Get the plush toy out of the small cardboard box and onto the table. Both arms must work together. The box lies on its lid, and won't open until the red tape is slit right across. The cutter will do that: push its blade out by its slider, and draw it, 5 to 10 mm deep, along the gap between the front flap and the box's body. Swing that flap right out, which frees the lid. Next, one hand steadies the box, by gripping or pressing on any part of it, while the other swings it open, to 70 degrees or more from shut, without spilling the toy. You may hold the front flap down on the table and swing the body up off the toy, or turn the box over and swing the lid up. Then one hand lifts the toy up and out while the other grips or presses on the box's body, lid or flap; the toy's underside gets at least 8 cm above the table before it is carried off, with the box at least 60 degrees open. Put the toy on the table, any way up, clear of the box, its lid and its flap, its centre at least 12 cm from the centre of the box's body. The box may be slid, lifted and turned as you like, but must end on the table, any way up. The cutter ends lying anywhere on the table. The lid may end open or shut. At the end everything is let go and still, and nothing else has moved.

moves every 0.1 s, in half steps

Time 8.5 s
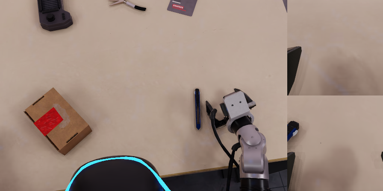C566 R554693334475541588592482535081e558671249 L387692309487526596599511511082e427668238

R470488502498488506492 L516490499498514498489
R440474504497474512492 L530480498496528496489
R404466502495460516484 L548470497492544497479
R388464501493454516488 L558466498490550497484
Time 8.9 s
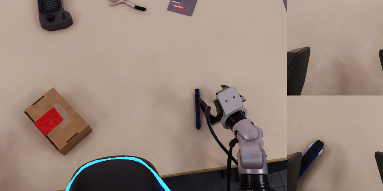C566 R544688335460540582587488548066e558671252 L392689308504530595599511493061e425665237

R370472498491448513480 L566472496484554499475
R360478497491444509486 L570476494482554499483
R353488493490444505479 L572480491480554501474
R355494489488446503485 L573484489480554503482
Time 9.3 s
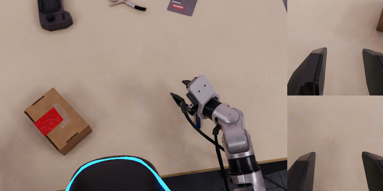C566 R519683336434539564567494574040e556669262 L403685307533541585591509460030e421661237

R357500487486450501479 L575484489478556503475
R357504485486452499486 L575484487478556503483
R359504485486454497479 L577486487478554503482
R361506485486456493485 L579490485478554505491
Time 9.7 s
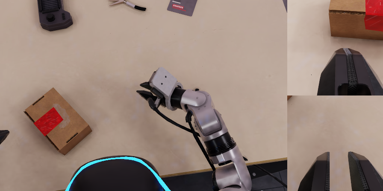C566 R497681335419541542546499589017e549667273 L415682305555550567575505435000e419657240

R363506483485460489482 L575490487482550505500
R364508479487462487489 L569492488484544505500
R370508478491468483500 L542496491490526503500e491476511
R376508478493474480500 L518498497494512500500e490476503
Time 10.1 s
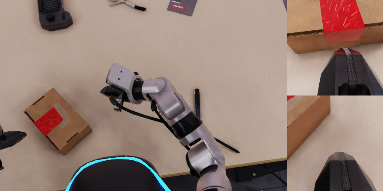C566 R469680332414548518521503598000e533661285 L427681302569558544554499416000e418654243

R390508479497480480500 L504494502
R405510482501484480500 L502496504
R445510491501492484500 L496494504
R476506498503496490500 L496492504
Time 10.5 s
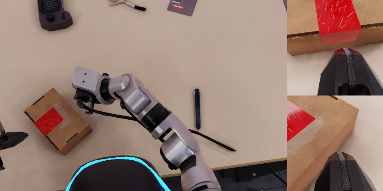C566 R454681328417556509513503599000e520655288 L428681302570558542553498415000e417652243

R496502502 L496492504
R494494500 L496492504
R492492501 L496492504
R492490499 L496492504
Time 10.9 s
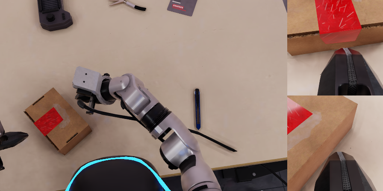C566 R455682329418557509514503599000e520655288 L428681302570558542553498415000e417652243

R492492499 L496492504
R492492499 L496492504
R492492499 L496492504
R492492499 L496494504
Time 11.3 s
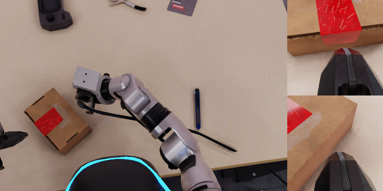C566 R455682329418557509514503599000e520655288 L428681302570557543553498415000e417652243

R492492499 L496496502
R492490499 L498498502
R492492499
R492492499
R496508494 L504514504
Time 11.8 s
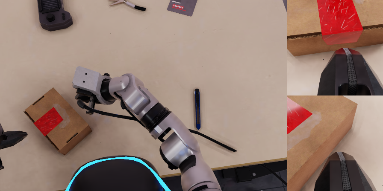C566 R455682329418557509514503599000e520655288 L427681303570557543554498416000e417652243

R497524490 L510530507
R497534488 L515544509
R497534490506496502500 L515552509
R483520483504496502500 L519540513
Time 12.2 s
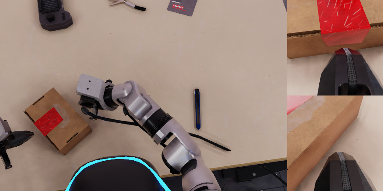C566 R456689327418557509513503599000e521659286 L430687305570556544554499416000e419655244

R473512478 L525528516
R464496474 L525512514e498496506
R464490472 L525504510e496492502
R475488480 L516500505
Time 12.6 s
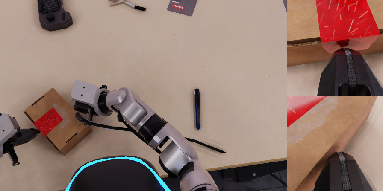C566 R453690324419557511515502599000e519660285 L432689307569558544555499416000e419655246

R485492487 L514498503
R491488481 L514494503502504500500
R497484478502496502500 L518490505502508500500
R504480472502496504500 L524488506502510500500
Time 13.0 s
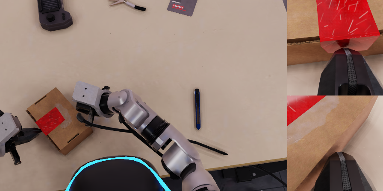C566 R455690324420558513517501598000e521662284 L434688307569558543554499416000e419655246

R506476472502496506500 L526488506500512502500
R510476467503494508500 L530492506500514502500
R514476465503496510500 L533496508500516504500
R519474459503496512500 L541500507498518506500
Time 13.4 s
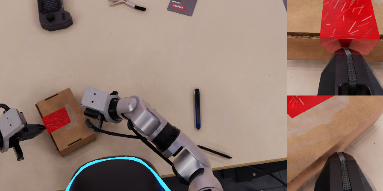C566 R461690320420558515519501598000e528666281 L437687309570560539549500413000e419654248

R525474456503498514500 L549502507498520506500
R529472454505498514500 L561504506498524506500
R531470452505500516500 L567504508498526506500
R535470450505498518500 L573504507496528506500
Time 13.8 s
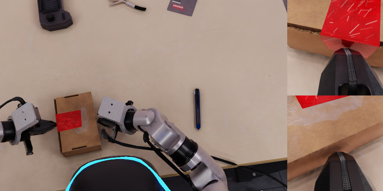C566 R470690314419555519524501597000e537671274 L445687311571563531539501408000e420654252

R537468448505498520500 L577506507496530506500
R535468450507498520500 L580508503494530506500
R535468452507500520500 L582508501495532508500e519496541
R531468456509500517500 L582508499495530508500e519496541
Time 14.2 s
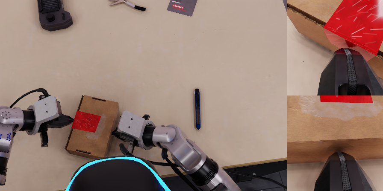C566 R479690307417551521526503596000e546674265 L454687313571567521527502404000e422654258

R530470460509502517500 L582510497494530506500
R526472468509502515500 L578508495494528504500
R522472473509502517500 L572508493496528504500
R517472479511502515500 L565506490494524504500
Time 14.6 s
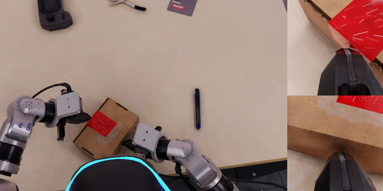C566 R486690300415547524529504596000e552674254 L465687314570570512515502401000e426654264

R513474483511502513500 L559506490494522504500
R507478488511502511500 L551508489494520504500
R505484490509500511500 L549510489496520502500
R501488492509500511500 L543514487496518502500
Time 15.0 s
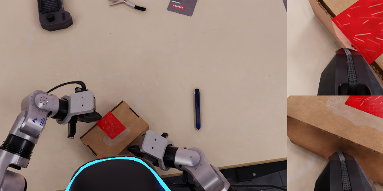C566 R490690296413543526530504595000e555674247 L473688315569572506507501400000e429654269

R502490496509502509500 L539514487496516502500
R498490502508502507500 L531510486496514500500
R496490506506502506500 L523508487496512500500e507496510
R500492500506502504500 L506502500496512498500e507488514
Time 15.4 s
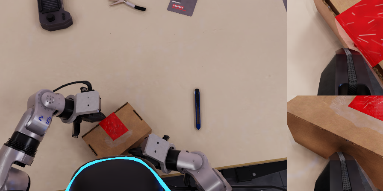C566 R490689295412540526530504595000e556673244 L475689315568574503504501400000e431654270

R503496492506502504500 L493498510496510496500
R509486481 L485486521498508496500
R514478471 L482476533
R509478479 L493480522
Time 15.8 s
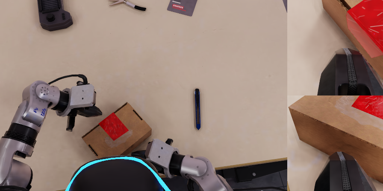C566 R492687292412539529531501595000e557672240 L472687318569572500501499400000e433651273

R501486488 L499492510
R498496494 L502498502
R498498496 L506496502
R498500494 L506496502
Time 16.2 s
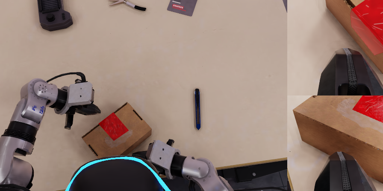C566 R493686292412538529531500595000e558671240 L471687319569572500501499400000e433651274

R498500496 L506496502
R498500496 L508496501
R498500494 L508496501
R498500496 L506496502
R498500496 L506496502
R498500496 L506496502
R498498496 L508496501
R498500496 L506496502
R498500496 L506496502
R498500496 L506496502
R520498499507488492514 L492474506510494495514
R540498501515476483507 L479454511517484489507
R561498508524466474505 L472430500519478477510
R563496512526462474500 L477418485518476469505
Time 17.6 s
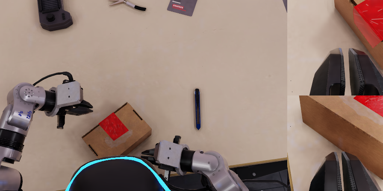C566 R500686292413546519516488598005e563667243 L466681318573567512511505401010e427650268

R569496518530458470505 L491428460514480465514
R572496525534454466505 L506442443510484463510
R572496533536454462508 L520460429506486464513
R569498538536454460506 L523470424504484466509
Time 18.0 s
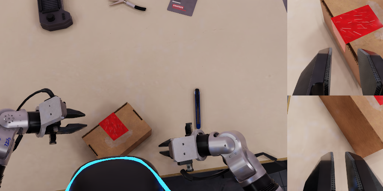C566 R510685296420560505483469594013e568660251 L465676307582552523525503403026e419651253

R561500544538456460508 L523486426500482474505
R557504548538456462505 L522496434499482480500
R551508551538456462507 L518492463503490488500
R550510555536456460505e494464561 L511486489506496494500
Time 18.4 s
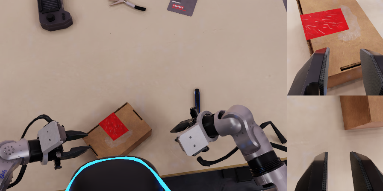C566 R518684304434575502451455575022e567655261 L468676297585544529534498406029e416651240

R548510557535458458508e492460561 L504486504506500498500
R548514557533458456505 L500496502
R544516555531456458508
R544516559531456454505
